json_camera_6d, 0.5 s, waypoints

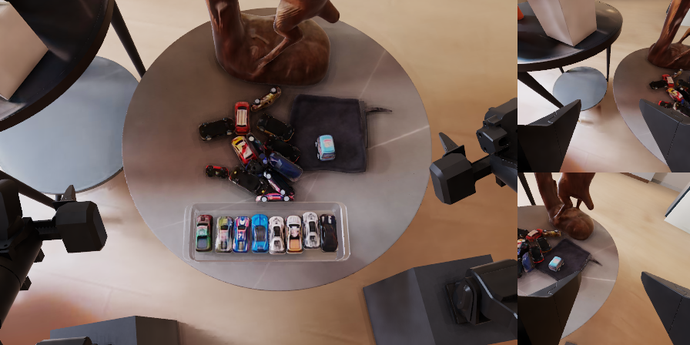R 290 -62 586, -22 -54 81, 89 -45 -6, 71. L -282 30 553, -6 -57 82, 100 -8 2, 70. Camera 748, 0 -35 -94
{"right": {"position": [0.290, -0.062, 0.586], "rotation": [-0.399, -0.711, -0.579, 0.891, -0.450, -0.061], "gripper": 0.071}, "left": {"position": [-0.282, 0.030, 0.553], "rotation": [-0.049, -0.822, -0.568, 0.997, -0.076, 0.023], "gripper": 0.070}}

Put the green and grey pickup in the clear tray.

{"done": true}
